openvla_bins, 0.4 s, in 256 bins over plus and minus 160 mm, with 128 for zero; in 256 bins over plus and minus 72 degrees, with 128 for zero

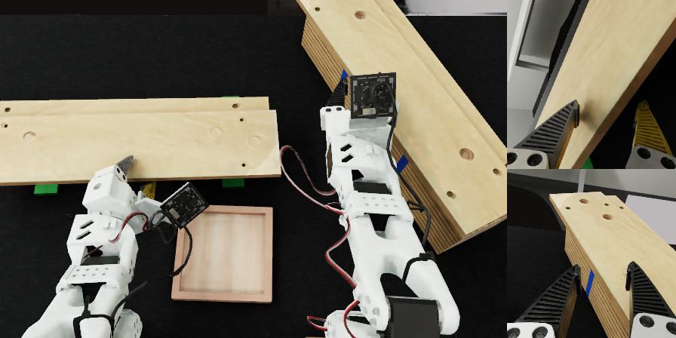R 124 -95 516, 4 -78 63, 99 -6 -14, 27. L -147 6 547, -7 -64 77, 39 69 61, 38. Camera 573, 3 -43 -90

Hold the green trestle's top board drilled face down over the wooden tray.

125 130 129 123 101 148 57 128 132 131 129 128 128 87
